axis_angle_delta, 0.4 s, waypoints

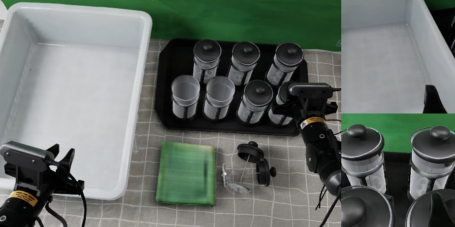R 491 -246 168, 90 8 -42, 9 -100 0, 26. L 245 249 288, 84 -17 -51, -20 -98 0, 25. Camera 14 21 1014, 42 3 -91, 8 -100 0

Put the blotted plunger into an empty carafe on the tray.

right position: 0.0 0.3 -0.7; rotation: 0.44 -0.17 0.88 0.3; gripper: 0.0
left position: 0.0 0.0 0.0; gripper: 2.6
